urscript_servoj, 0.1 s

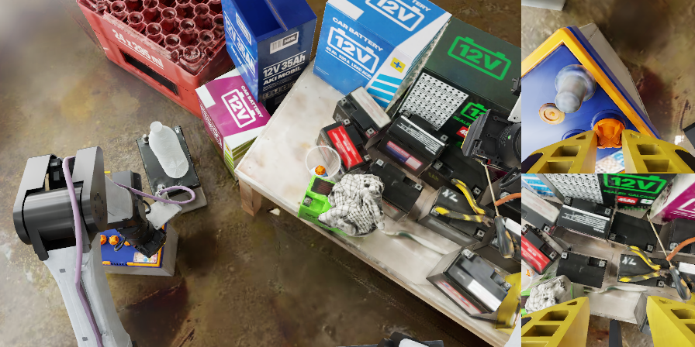R joints -25 84 88 -69 0 0, 301 -351 324, 37 -17 -92, -42 -91 0, 38. L joints 7 141 54 -3 0 48, 289 246 -111, -1 -1 -100, -65 -76 2, 17. Camera 69 0 892, 35 -2 -94, -6 -100 0
servoj([-0.4434, 1.4740, 1.5324, -1.2125, -0.0080, -0.0029]) # right
rq_move(152) # right
servoj([0.1200, 2.4689, 0.9362, -0.0526, 0.0069, 0.8320]) # left
rq_move(210) # left

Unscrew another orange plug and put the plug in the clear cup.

rq_move(155) # right
servoj([0.1229, 2.4645, 0.9335, -0.0495, 0.0018, 0.5834]) # left
rq_move(230) # left
